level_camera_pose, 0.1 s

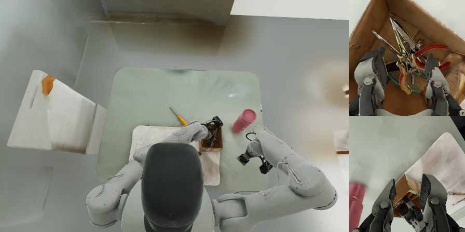R 387 1155 172, -8 98 -18, -77 -17 -61, 38. L 242 1275 345, 50 86 13, 49 -15 -86, 55. Camera 1336, 0 94 35, 100 0 0
R597789293492598482423483439038 L561819336550586513549485414055

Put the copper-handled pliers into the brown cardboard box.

L561819336550586513549485414056
